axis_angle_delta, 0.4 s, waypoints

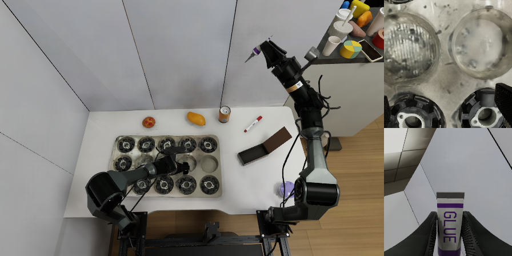R 408 -198 655, 61 61 50, 79 -43 -44, 24. L 231 130 96, 27 1 -96, -1 -100 -2, 99. Camera -111 17 1082, 50 2 -87, -1 -100 -3

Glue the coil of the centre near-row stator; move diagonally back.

right rotation: 0.61 0.62 0.49 0.1; gripper: 1.0
left position: -6.4 4.6 -1.5; rotation: -0.86 -0.01 -0.51 1.0; gripper: 10.0
